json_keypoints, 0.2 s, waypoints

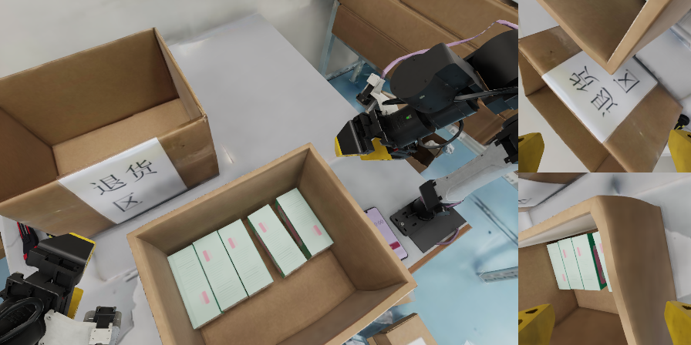R 152 -208 345, 31 47 -83, -22 -81 -54, 73. L 191 276 369, 54 -42 -73, -36 67 -65, 83. Camera 10 86 777, 40 -24 -88, -52 -86 0
{"right": {"points": [114.7, -264.3, 444.6, 162.0, -170.4, 370.2, 141.2, -246.4, 319.9]}, "left": {"points": [126.2, 326.6, 457.0, 172.2, 310.5, 335.9, 209.6, 242.1, 402.7]}}

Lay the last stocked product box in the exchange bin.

{"right": {"points": [115.5, -281.0, 458.0, 165.4, -178.2, 398.7, 147.6, -246.9, 338.1]}, "left": {"points": [126.1, 326.8, 457.2, 172.1, 310.4, 336.2, 209.3, 242.3, 402.9]}}
